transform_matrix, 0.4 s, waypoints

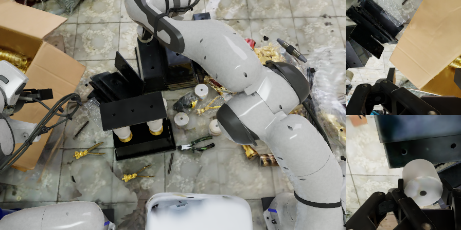R 661 109 222, 2 25 -97, -100 3 -1, 56. L 344 411 396, 48 -1 -88, 0 100 -2, 88. Camera -31 41 1134, 36 -1 -93, -7 -100 -2
right matrix: -0.024 -1.000 0.018 0.661 -0.968 0.028 0.249 0.109 -0.250 -0.012 -0.968 0.222; gripper: 0.056
left matrix: -0.878 -0.003 0.478 0.344 -0.012 1.000 -0.015 0.411 -0.478 -0.018 -0.878 0.396; gripper: 0.088

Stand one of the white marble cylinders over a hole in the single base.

right matrix: -0.044 -0.999 0.009 0.678 -0.967 0.045 0.249 0.117 -0.250 0.002 -0.968 0.203; gripper: 0.016
